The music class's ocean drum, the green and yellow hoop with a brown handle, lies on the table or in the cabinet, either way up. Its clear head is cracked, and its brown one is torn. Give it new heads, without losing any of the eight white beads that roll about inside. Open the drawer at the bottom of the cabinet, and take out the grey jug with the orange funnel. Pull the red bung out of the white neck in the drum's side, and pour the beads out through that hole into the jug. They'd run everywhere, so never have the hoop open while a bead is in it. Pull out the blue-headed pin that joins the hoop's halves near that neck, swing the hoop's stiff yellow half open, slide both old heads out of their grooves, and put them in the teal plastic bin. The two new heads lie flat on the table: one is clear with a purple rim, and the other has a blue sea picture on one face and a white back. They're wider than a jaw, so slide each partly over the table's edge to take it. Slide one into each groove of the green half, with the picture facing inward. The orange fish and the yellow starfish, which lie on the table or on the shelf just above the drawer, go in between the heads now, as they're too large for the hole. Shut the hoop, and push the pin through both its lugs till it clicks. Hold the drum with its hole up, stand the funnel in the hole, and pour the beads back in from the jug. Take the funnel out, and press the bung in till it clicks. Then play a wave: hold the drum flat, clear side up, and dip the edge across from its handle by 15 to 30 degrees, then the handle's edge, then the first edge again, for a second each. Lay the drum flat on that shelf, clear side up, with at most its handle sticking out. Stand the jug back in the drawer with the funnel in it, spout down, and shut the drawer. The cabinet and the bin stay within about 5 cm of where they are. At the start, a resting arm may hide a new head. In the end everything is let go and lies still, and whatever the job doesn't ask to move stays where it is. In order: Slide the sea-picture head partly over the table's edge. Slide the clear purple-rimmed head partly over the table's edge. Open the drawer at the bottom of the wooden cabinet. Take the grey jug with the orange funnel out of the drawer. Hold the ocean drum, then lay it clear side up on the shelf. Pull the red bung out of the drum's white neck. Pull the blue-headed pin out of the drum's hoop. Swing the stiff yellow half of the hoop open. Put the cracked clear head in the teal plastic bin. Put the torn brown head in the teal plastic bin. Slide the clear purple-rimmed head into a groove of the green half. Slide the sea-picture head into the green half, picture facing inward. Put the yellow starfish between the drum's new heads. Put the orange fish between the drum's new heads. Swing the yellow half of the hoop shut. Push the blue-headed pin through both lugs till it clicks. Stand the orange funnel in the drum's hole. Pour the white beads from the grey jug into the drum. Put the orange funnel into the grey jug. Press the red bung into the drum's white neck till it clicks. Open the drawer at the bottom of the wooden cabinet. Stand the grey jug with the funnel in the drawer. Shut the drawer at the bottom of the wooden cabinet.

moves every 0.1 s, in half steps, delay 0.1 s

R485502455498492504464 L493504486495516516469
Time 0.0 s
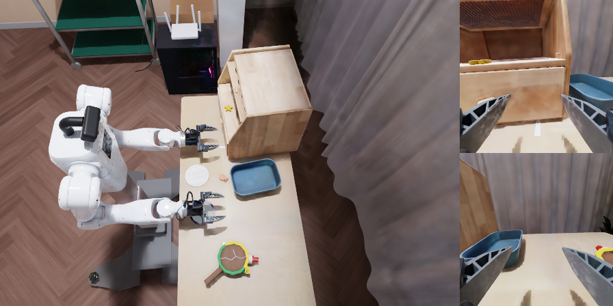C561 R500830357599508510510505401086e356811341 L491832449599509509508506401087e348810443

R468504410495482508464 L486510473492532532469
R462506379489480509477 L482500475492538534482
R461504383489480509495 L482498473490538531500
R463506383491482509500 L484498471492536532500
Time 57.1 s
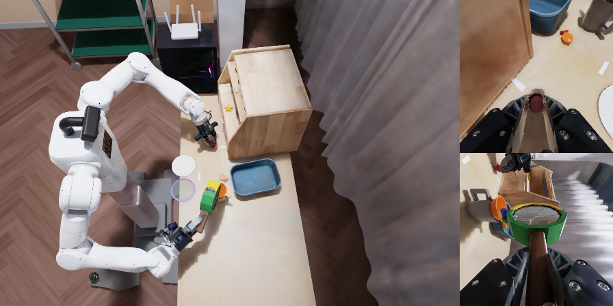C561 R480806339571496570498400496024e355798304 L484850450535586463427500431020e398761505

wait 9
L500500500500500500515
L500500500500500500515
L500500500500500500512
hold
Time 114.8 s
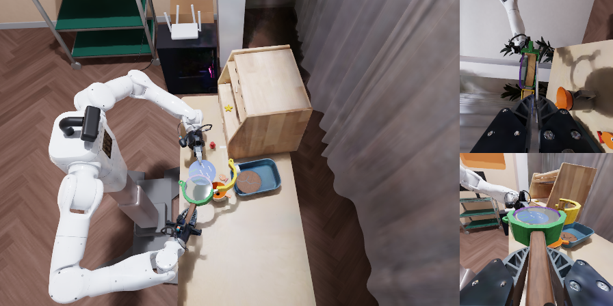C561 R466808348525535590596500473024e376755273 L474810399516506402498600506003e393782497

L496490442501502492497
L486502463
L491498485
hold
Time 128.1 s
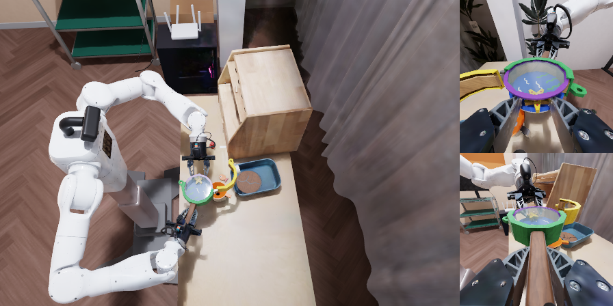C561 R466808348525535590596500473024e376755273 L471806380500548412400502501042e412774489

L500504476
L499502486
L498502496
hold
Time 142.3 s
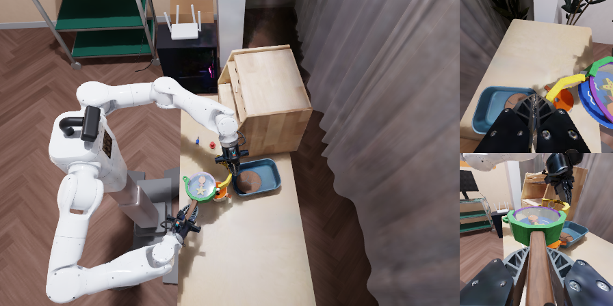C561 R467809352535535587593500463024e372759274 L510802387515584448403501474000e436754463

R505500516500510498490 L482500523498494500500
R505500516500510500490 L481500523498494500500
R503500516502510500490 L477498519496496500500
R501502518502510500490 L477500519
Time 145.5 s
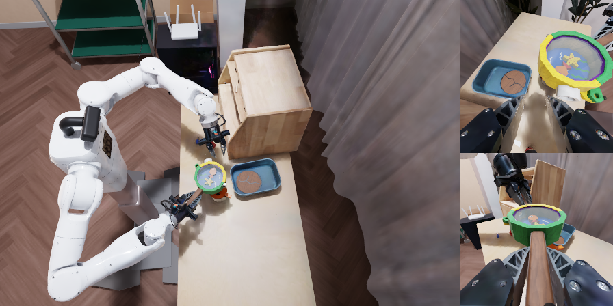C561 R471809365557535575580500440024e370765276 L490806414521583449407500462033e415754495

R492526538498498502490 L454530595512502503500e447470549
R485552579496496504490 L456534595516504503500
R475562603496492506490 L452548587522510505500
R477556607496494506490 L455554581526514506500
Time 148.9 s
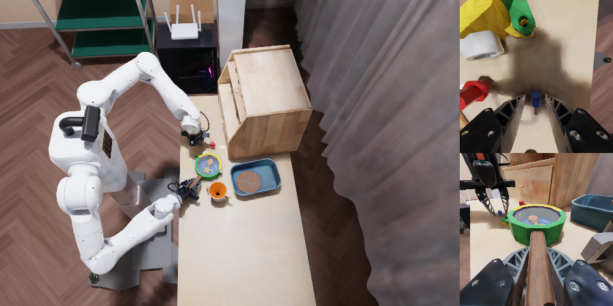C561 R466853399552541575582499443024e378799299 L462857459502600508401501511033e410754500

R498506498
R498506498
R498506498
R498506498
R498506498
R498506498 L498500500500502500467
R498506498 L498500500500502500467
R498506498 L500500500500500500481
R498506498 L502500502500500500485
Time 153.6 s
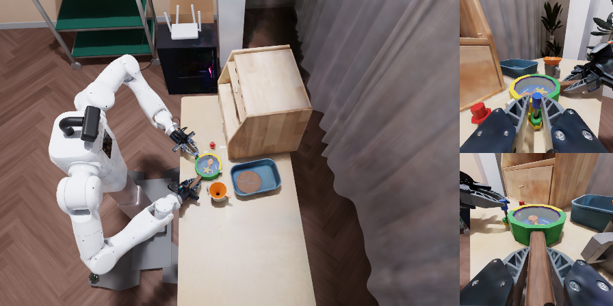C561 R466853399552541575582499443024e378799299 L463842431570522432430501428016e381766509

R498506498 L500500500500500500490
R498506498 L500500500
R498506498
R498506498
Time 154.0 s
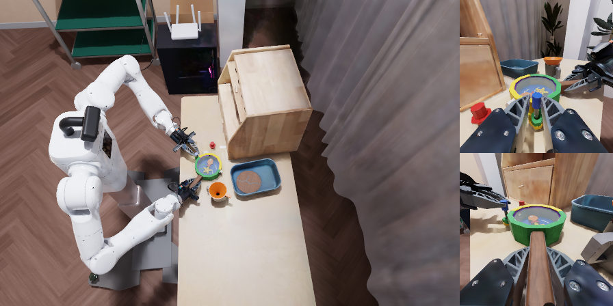C561 R466853399552541575582499443024e378799299 L464843431570522432430502428016e381766509

R498506498
R498506498 L500486498
R498506498 L498474498
R498506498 L500480500
R498506498 L500494498
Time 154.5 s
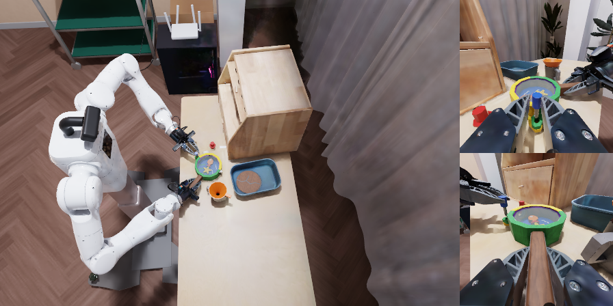C561 R466853399552541575582499443024e378799299 L464840431570522432430501428016e381764509

R498506498
R498506498
R498506498
R498506498
R498506498
R498506498
R498506498 L498504500
R498506498 L498510500
R498506498 L498514502
R498506498 L498516504
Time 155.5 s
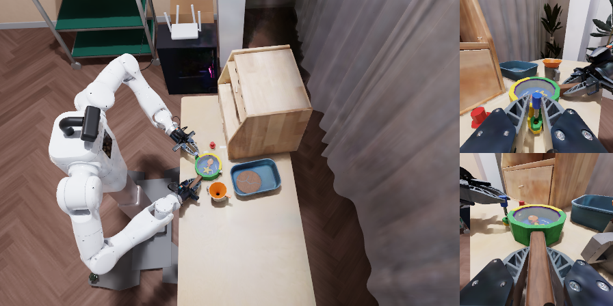C561 R466853399552541575582499443024e378799299 L464841430570521432430501429016e381765509

R498506498 L498518504
R498506498 L498520502
R498506498 L498516502
R498506498 L496518502
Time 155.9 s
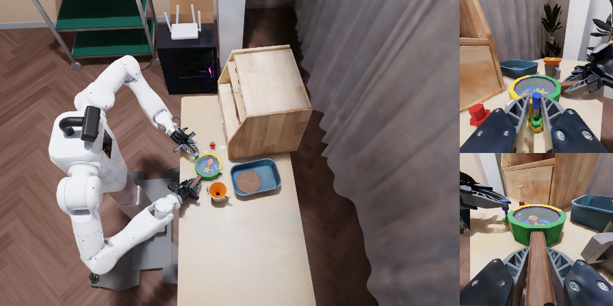C561 R466853399552541575582499443024e378799299 L464842430570520432430502429016e382766508

R498506498 L500500500500500500490
R498506498 L500500500
R498506498
R498506498
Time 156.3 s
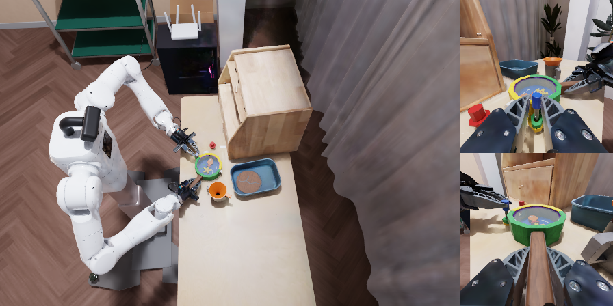C561 R466853399552541575582499443024e378799299 L464843430570520432430502429016e382767508

R498506498
R498506498 L500492500
R498506498 L500486500
R498506498 L500482500
R498506498 L500480500
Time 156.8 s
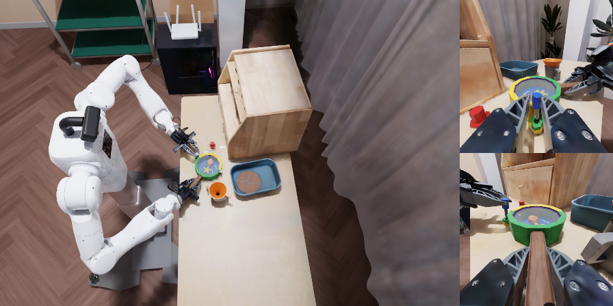C561 R466853399552541575582499443024e378799299 L464841430570521432430501429016e382766509

R498506498 L500486500
R498506498 L500494500
R498506498
R498506498
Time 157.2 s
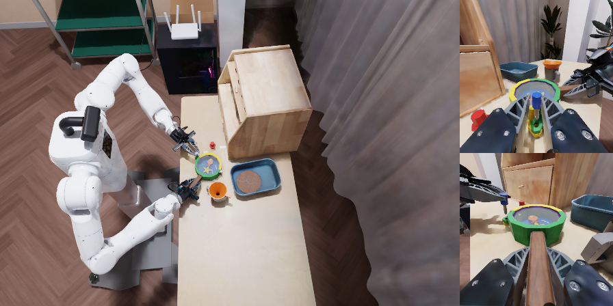C561 R466853399552541575582499443024e378799299 L464839430570521432430501429016e381765509

R498506498
R498506498
R498506498
R498506498
R498506498 L496500504493500492490
R498506498 L493498510485498483490
R498506498 L495514510491498491490
R498506498 L496520506
R498506498 L498510502
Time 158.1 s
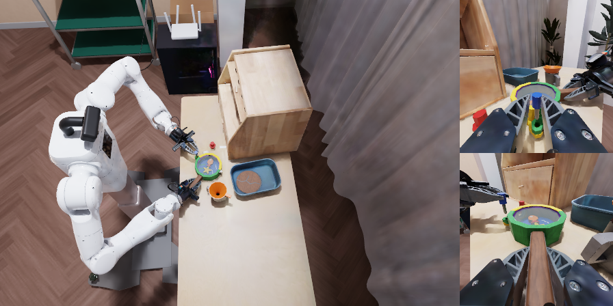C561 R466853399552541575582499443024e378799299 L464839431572510431431502428016e382768508

R498506498 L498506500
R498506498 L498504500
R498506498 L498504500
R498506498 L498504500
R498506498 L498504500
R498506498
R498506498
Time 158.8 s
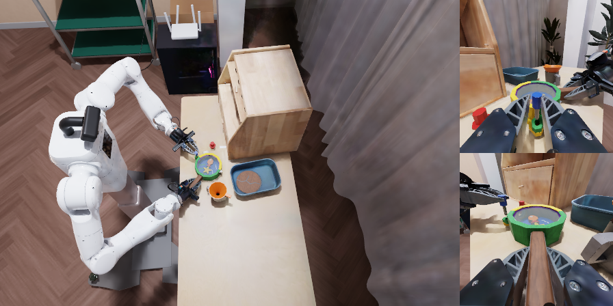C561 R466853399552541575582499443024e378799299 L463840431572511431431501428016e382768508

R498506498
R498506498
R498506498 L498504500
R498506498 L498510500
R498506498 L500514500
R498506498 L500514500
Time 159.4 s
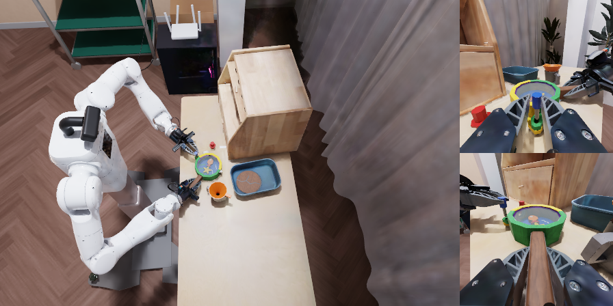C561 R466853399552541575582499443024e378799299 L463842431572511431431501428016e382769507

R498506498 L500514500
R498506498 L500516500
R498506498 L500512500
R498506498 L500512500e490514495
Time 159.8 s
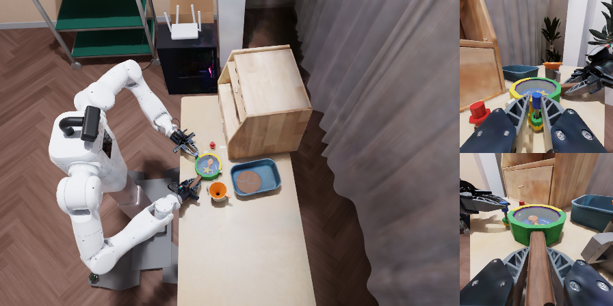C561 R466853399552541575582499443024e378799299 L463844431572510431431501428016e383771506

R498506498 L500516500e490516493
R498506498 L500510500
R498506498 L500510498
R498506498 L500512498
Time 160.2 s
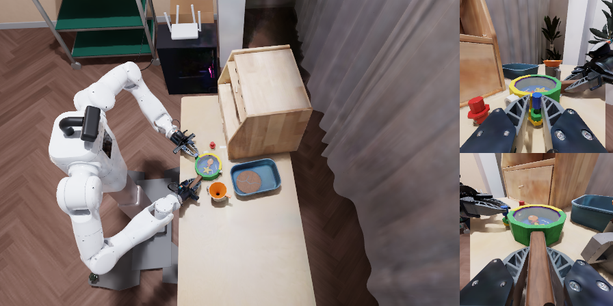C561 R466853399552541575582499443024e378799299 L463846431572510431431501428016e382774505

R498506498 L500512498
R498506498 L500512498
R498506498 L500514498
R498506498 L500512498e490516493
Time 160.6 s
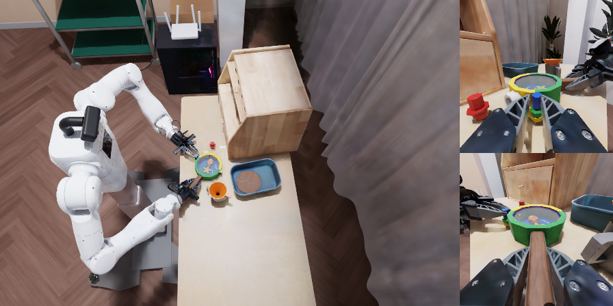C561 R466853399552541575582499443024e378799299 L463849431572511431431501428016e382775504

R498506498 L500506498e488512495
R498506498 L502506498
R498506498 L500500500500500500490
R498506498
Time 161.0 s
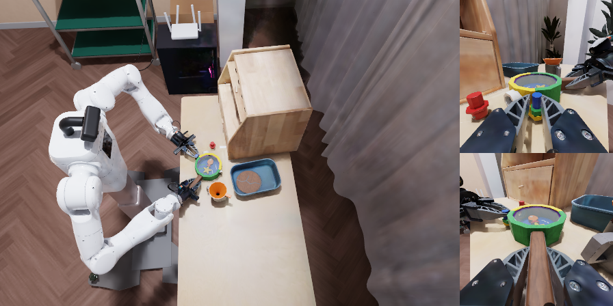C561 R466853399552541575582499443024e378799299 L463849431572510431431501428016e381776504

R498506498
R498506498
R498506498 L500500500500500500514
R498506498 L500500500500500500511
R498506498 L500500500500500500509
R498506498
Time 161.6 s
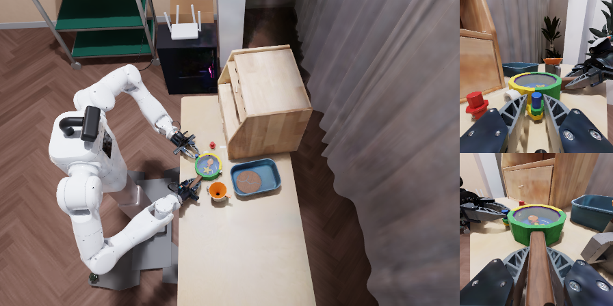C561 R466853399552541575582499443024e378799299 L463849431572510431431501428025e381776504

R498506498
R498506498
R498506498 L485496515
R498506498 L470492530
R498506498 L460490537
R498506498 L458490533
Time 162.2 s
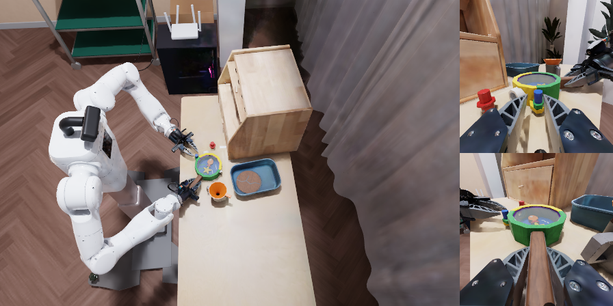C561 R466853399552541575582499443024e378798299 L459847436572510431431501428026e379773506

R498458498 L473490520
R498410498 L488488505
R504368494510504503490 L494484500e482494505
R508354493522506505490 L496486502e480494505
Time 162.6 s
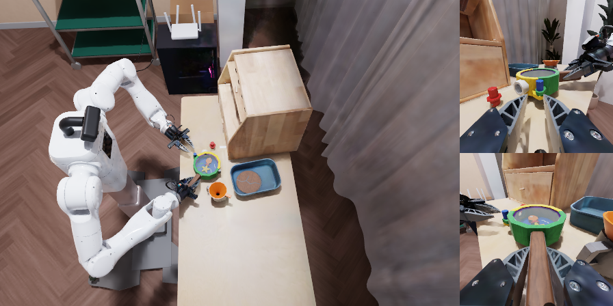C561 R465840398551543575582504442024e376795295 L455845439572510431431501428026e375769508

R507366478535512510490 L502474498508504499500
R504378470547518517490 L505464492518508497500
R502396464551520519490 L519462477533516492500
R500404464553518515490 L529468462545522491500
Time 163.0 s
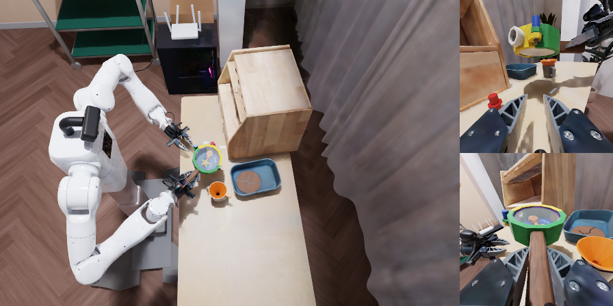C561 R465817394555526580572533440024e369790291 L455841437567520428426512434026e373764510

R498420464555514512490 L537464456547522489500
R496430464556512510490e439502518 L533464456547524491500
R496448464556512506490e440512530 L531466454547524491500
R496454462558512500490 L535466454547524489500
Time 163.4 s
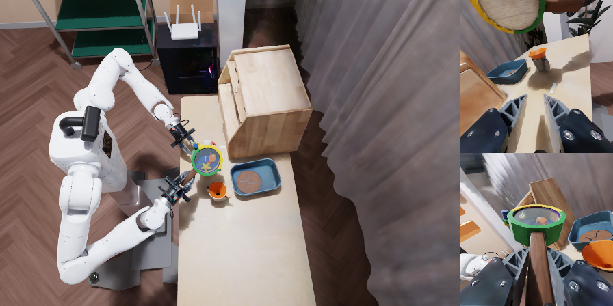C561 R463803387560496580564562454024e359790293 L462837430557544430418537457026e376760511

R492468463558510498490 L533468448545528487500
R490472465556508496490 L534470446543532487500
R490478469557506494490 L534476444539534484500
R490480469559506492490 L536478444537536482500
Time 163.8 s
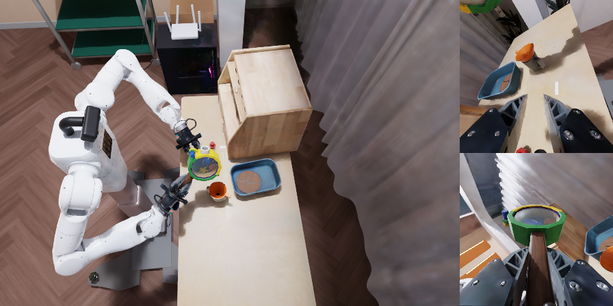C561 R460796380563463568564574481024e351795302 L469832419546562436416554491026e385762509

R492480469559508492490 L534484442533540482500e564534468
R490478469559508494490 L534490444531542482500e569532462
R495486484532504496490 L538492444531540482500
R502494496508502497490 L538492444531542482500
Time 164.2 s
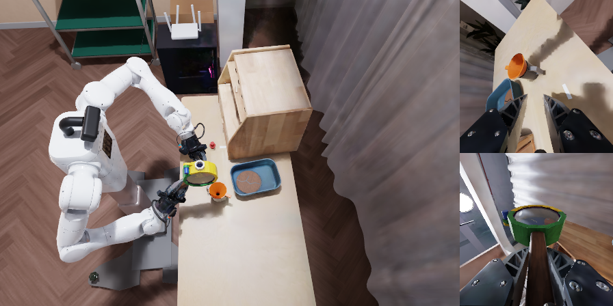C561 R458794375564439547567574505024e349801312 L476830408536572440427562530026e399767502

R502494498 L532496444531542484500
R502492498 L534496446531542484500
R502492498 L534496444531542484500
R502492498 L536498446531542482500
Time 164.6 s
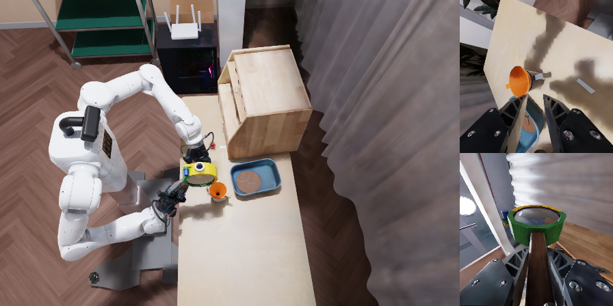C561 R458794375564439547567574505024e350802313 L482828395527581448450558564026e414767492

R500492498 L520500469519524489500
R500494498 L506502496506506498500
L502506506
hold
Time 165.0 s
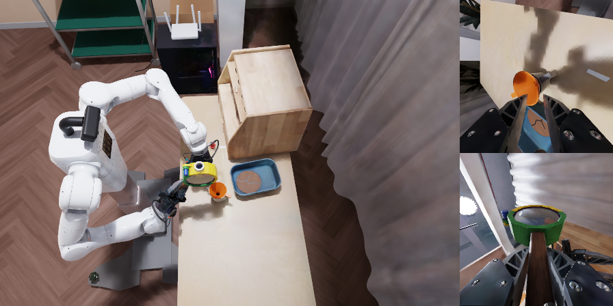C561 R458793375563438547568573505024e350802313 L485828391526584452460555573026e421766485

hold
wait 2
L498514496502500504500
L499528492503500510500
L503534488501500508500
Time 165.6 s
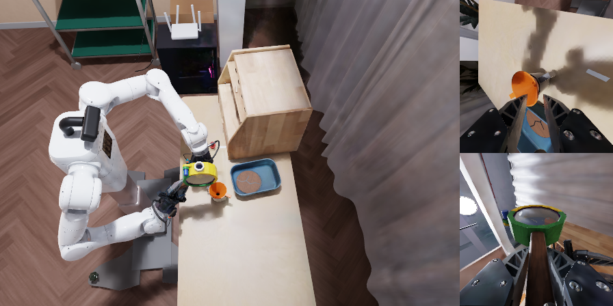C561 R458793375563438547568573505024e350802313 L485830391524585452459553574026e422766484

L507534486
L505526490
L503516492
L502506498
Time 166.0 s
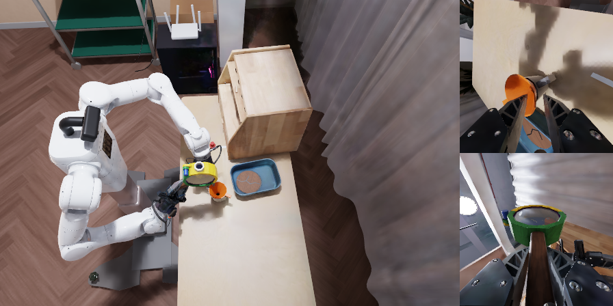C561 R458793375563438547568573505024e350802313 L486836388522585453458552574026e423768481

L500502498
hold
hold
L500502500500500500474
L500502500500500500474
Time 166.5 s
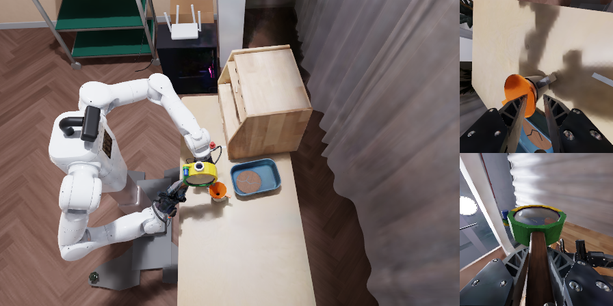C561 R458793375563438547568573505024e350802313 L486836388522585453458552574019e423769480

L500502500500500500487
hold
hold
hold
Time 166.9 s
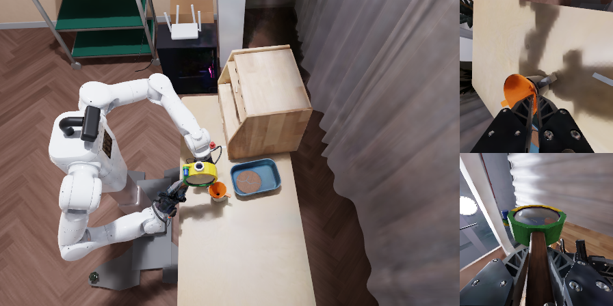C561 R458793375563438547568573505024e350802313 L486836388522585453458552574003e423768480

L502470502
L502438504
L505412514494502498498
L504410528490504497498
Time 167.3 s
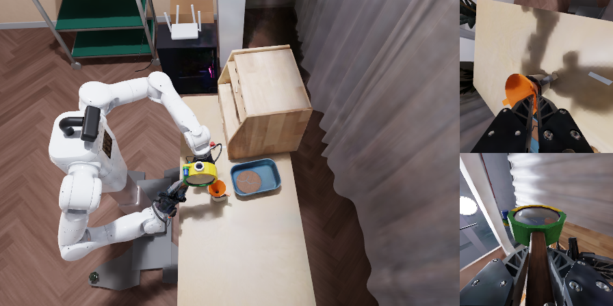C561 R458793375563438547568573505024e350802313 L485827389521585452458552574003e422765484

L502424562480510499498
L497432584468516498498
L497420580474510498498
L493400554480506497498
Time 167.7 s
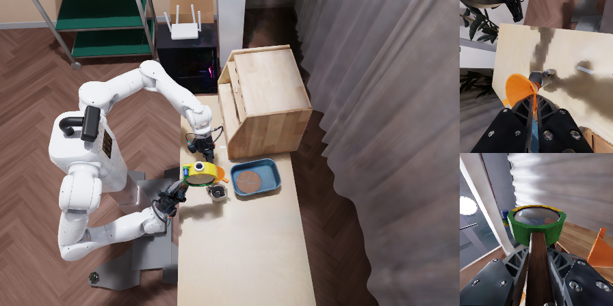C561 R458793375563438547568573505024e350802313 L484813404515576437463564568003e414760495

L491380519488502493498e474476526
L490380507494498494498e487478515
L487372491494500494498
L490376495498498494498
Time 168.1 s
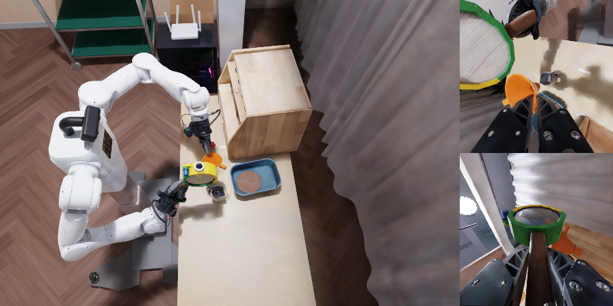C561 R458793375563438547568573505024e350802313 L481789407517571432465569564003e410754500

L488378493498498494498
L488378493498498494498
L488378495498498494498
L486378493496498494498
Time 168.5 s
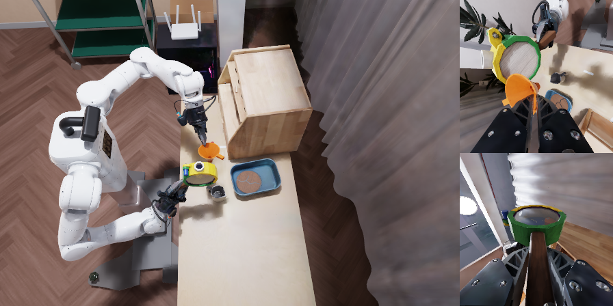C561 R458793375563438547568573505024e350802313 L479765406520571432466570563003e411746500

L486380493498496494498
L488378493498496494498
L486386471504496496498
L485396453512494499498
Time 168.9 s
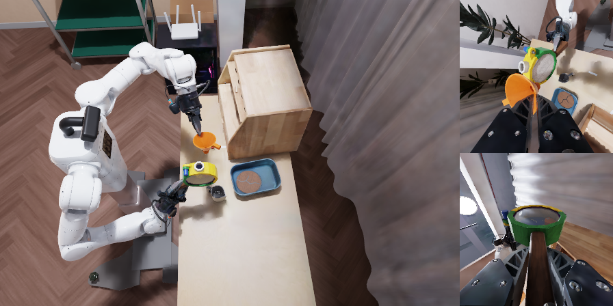C561 R458793375563438547568573505024e350802313 L476745404523570433466571562003e415738497

L481434419526494504498
L484472399534492508498e555392399
L480504411526494506498e529412422
L484514441516494503498
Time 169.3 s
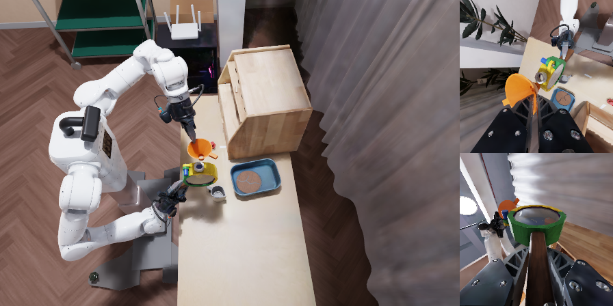C561 R458793375563438547568573505024e350802313 L472734386524583449460556572003e426721481

L490512471508498503498
L495502492
L500496502
hold
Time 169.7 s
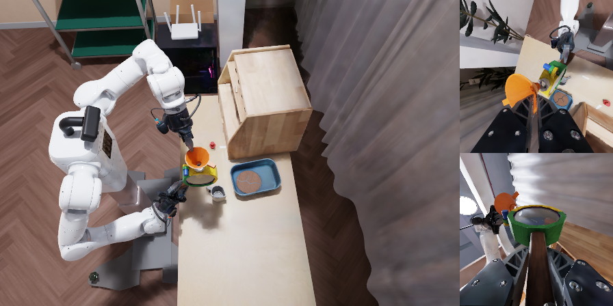C561 R458793375563438547568573505024e350802313 L471736382523585452459553574003e427717477

hold
L500504506
L497510510500500504498
L497512508
L498510506e481476515
L498512502e475468516
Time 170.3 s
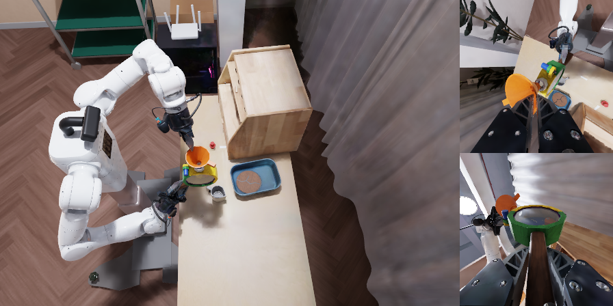C561 R458793375563438547568573505024e350802313 L471738383521585451458553574003e426717478

L502514504
L498520502
L496516500
L498516498e487486509
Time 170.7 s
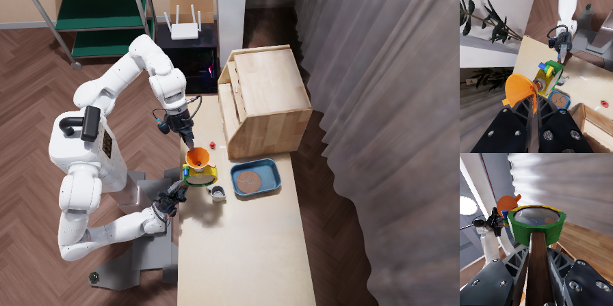C561 R458793375563438547568573505024e350802313 L471741384522585452458553574003e423714480

L498516498e484480507
L500516502
L498516502
L498510500
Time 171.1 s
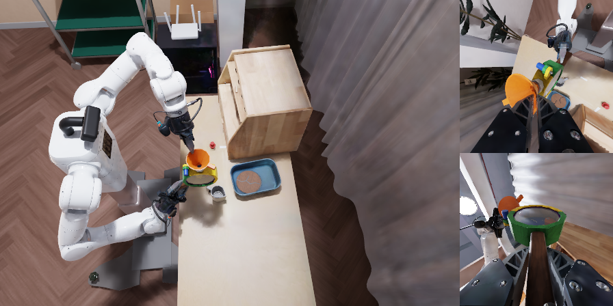C561 R459793375563438547568573505024e350802313 L471744384522585452458553574003e422712481

L498506500
Le494490502
Le492490501
hold
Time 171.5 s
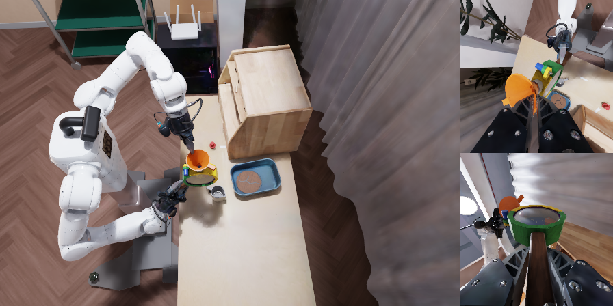C561 R459793375563438547568573505024e350802313 L471744384522585452458553574003e421712481

hold
hold
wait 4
L500500498500500500536
L500500498500500500536
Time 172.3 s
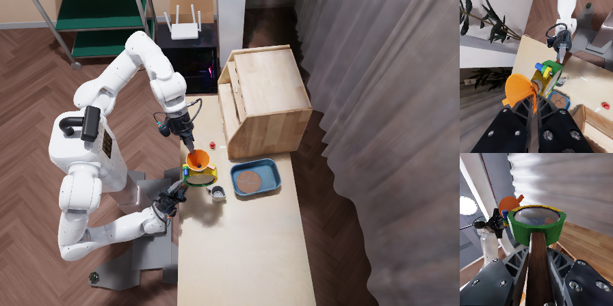C561 R459793375563438547568573505024e350802313 L470744384522585452458553574012e421711481

L500498498498500500526
L500498500498500500507
hold
hold
